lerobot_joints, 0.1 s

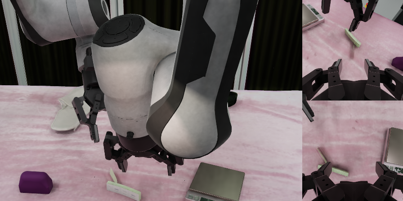R joints 48 13 -15 -147 -60 168 49, 389 17 64, 34 -6 -94, -5 -100 5, 85. L joints -11 36 6 -103 -22 100 106, 482 120 79, -60 -25 -76, -53 84 14, 45. Camera -133 -56 485, 88 11 -46, 13 -99 0
{"right_j1.pos": 47.8, "right_j2.pos": 12.7, "right_j3.pos": -15.1, "right_j4.pos": -146.9, "right_j5.pos": -59.5, "right_j6.pos": 167.9, "right_j7.pos": 48.6, "right_grip.pos": 100, "left_j1.pos": -11.3, "left_j2.pos": 35.8, "left_j3.pos": 5.8, "left_j4.pos": -102.6, "left_j5.pos": -21.8, "left_j6.pos": 100.1, "left_j7.pos": 105.8, "left_grip.pos": 52}

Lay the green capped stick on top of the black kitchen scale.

{"right_j1.pos": 53.8, "right_j2.pos": 13.3, "right_j3.pos": -16.4, "right_j4.pos": -145.4, "right_j5.pos": -66.6, "right_j6.pos": 163.9, "right_j7.pos": 64.1, "right_grip.pos": 100, "left_j1.pos": -11.3, "left_j2.pos": 35.8, "left_j3.pos": 5.8, "left_j4.pos": -102.6, "left_j5.pos": -21.8, "left_j6.pos": 100.1, "left_j7.pos": 105.8, "left_grip.pos": 53}
